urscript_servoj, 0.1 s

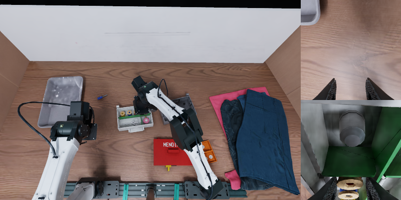R joints 35 142 119 -59 -20 114, 388 85 39, -7 36 -93, -98 -20 0, 30. L joints 0 68 56 -64 -12 2, 232 295 172, 24 23 -94, 5 -97 -22, 30. Camera 41 18 876, 45 -1 -89, 0 -100 1
servoj([0.6126, 2.4700, 2.0795, -1.0320, -0.3447, 1.9940]) # right
rq_move(172) # right
servoj([0.0073, 1.1947, 0.9824, -1.1083, -0.2181, 0.0363]) # left
rq_move(170) # left

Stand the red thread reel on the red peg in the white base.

servoj([0.6014, 2.3792, 2.0739, -1.0583, -0.3435, 1.9696]) # right
rq_move(172) # left
